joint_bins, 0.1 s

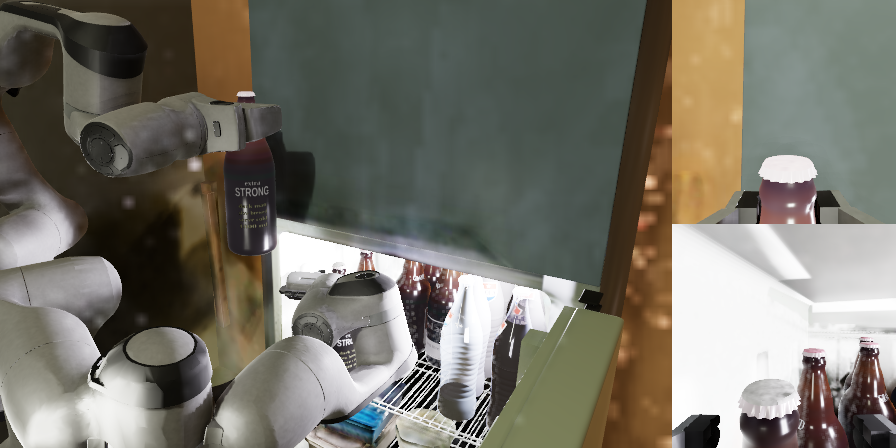R joints 100 -97 -93 -116 156 198 151, 551 -92 245, 60 80 -8, 80 -60 0, 76. L joints -35 -20 -29 -128 83 85 -65, 352 -127 594, 82 57 8, 57 -82 0, 29. Camera 84 -994 684, 43 85 -31, 89 -45 0

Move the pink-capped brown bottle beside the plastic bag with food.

127 127 128 128 128 128 128 247 128 128 128 128 128 128 128 0
